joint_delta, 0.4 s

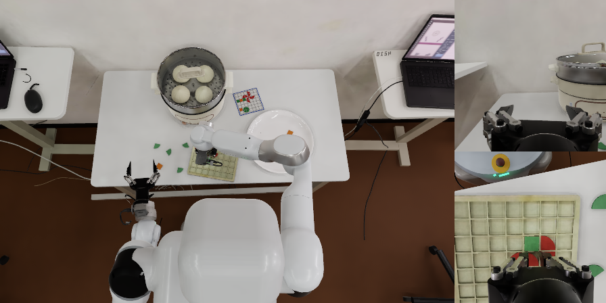R joints 10 84 -78 69 -19 7 -63, 459 68 19, 6 0 -100, 17 99 1, 21. L joints 106 -77 -34 -120 -8 -4 -11, 380 319 194, 97 15 -18, 14 -99 -8, 90. Camera 49 -21 1396, 30 0 -95, 2 -100 1

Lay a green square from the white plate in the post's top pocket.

R486489525522478493477486
